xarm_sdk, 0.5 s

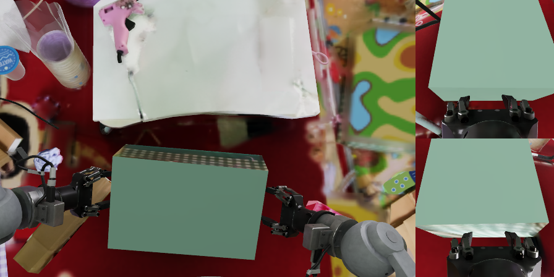R 381 -164 126, 34 49 -80, 93 -10 34, 61. L 418 177 127, 26 -53 -81, -93 9 -36, 60. Camera 298 -9 1055, 25 -3 -97, -1 -100 3
right.set_servo_cartesian([380.6, -164.4, 125.7, 156.9, -29.5, 95.9])
right.set_gripper_position(534)
left.set_servo_cartesian([418.2, 177.4, 127.1, -156.2, -28.1, -107.1])
left.set_gripper_position(529)

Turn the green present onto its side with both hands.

right.set_servo_cartesian([382.0, -159.1, 152.8, 132.4, -24.0, 110.5])
right.set_gripper_position(528)
left.set_servo_cartesian([405.0, 166.8, 153.3, -132.2, -23.8, -117.4])
left.set_gripper_position(526)
